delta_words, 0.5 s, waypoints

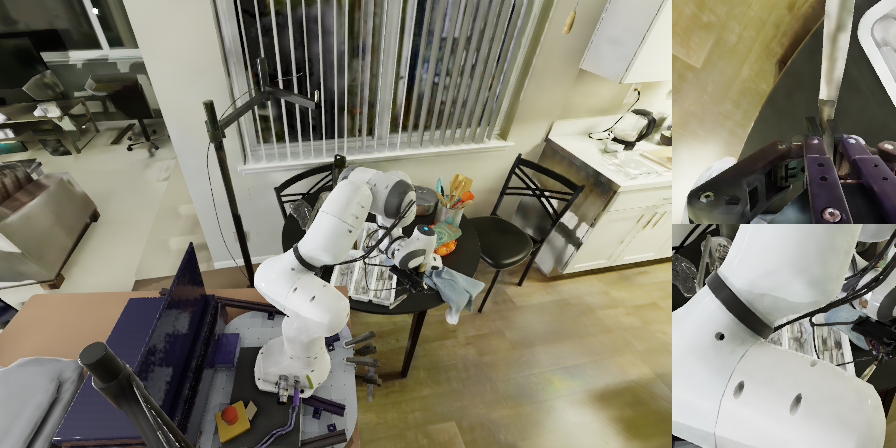R 316 1122 878, -1 100 -1, -66 0 75, 9. Camera 1211, 0 65 76, 100 0 0

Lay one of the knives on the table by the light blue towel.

R right 37 down 36 near 13 tipaway 1 cw 13 tipright 1 close 9
